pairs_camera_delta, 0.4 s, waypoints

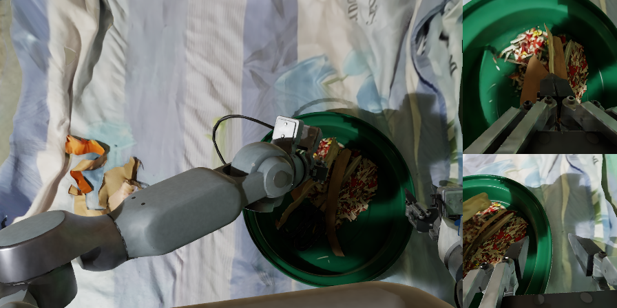R 367 70 1118, -9 -47 88, 99 -12 3, 52. L 179 24 1157, 45 -2 89, 87 23 -43, 1. Camera 1201, 0 -29 -96

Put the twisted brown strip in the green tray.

R: position x=+0 y=+0 z=+0 rotation rx=-0.1 ry=+0.1 rz=+0.0 grip=-1 | L: position x=+2 y=+5 z=+17 rotation rx=+0.2 ry=-0.1 rz=+0.4 grip=-1
